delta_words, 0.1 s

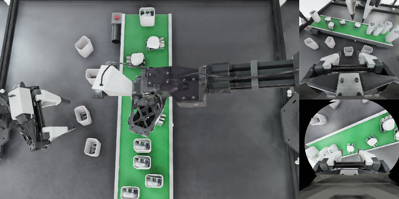R -17 723 179, -4 100 0, 33 1 94, 56. L -221 739 172, 78 58 22, 29 -2 -96, 63. Camera 817, -2 96 28, 100 2 0

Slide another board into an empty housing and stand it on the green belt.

R left 1 down 4 away 2 tipright 1 open 2 L right 0 open 1
